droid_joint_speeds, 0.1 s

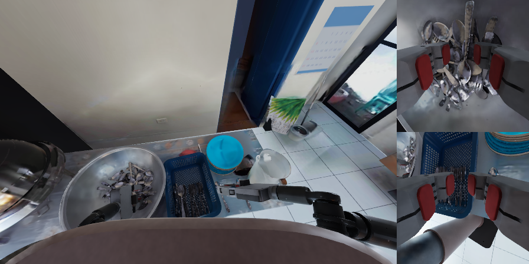R joints -101 53 -165 134 -13 -59 -111, 296 -121 206, 29 55 -78, 26 -83 -49, 31. L joints -49 -96 131 -118 47 68 44, 302 354 83, 44 6 -90, -89 -13 -44, 51. Torso joints 271. Base. Head 0 50. Camera 78 0 935, 63 0 -77, 0 -100 0

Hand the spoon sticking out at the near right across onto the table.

[0.12, 0.08, 0.05, -0.08, 0.15, 0.09, 0.00, 0.66, 0.00, 0.00, 0.00, 0.00, 0.00, 0.02, 0.00, 0.52, 0.000, 0.000, 0.000, 0.00, 0.00, 0.00]
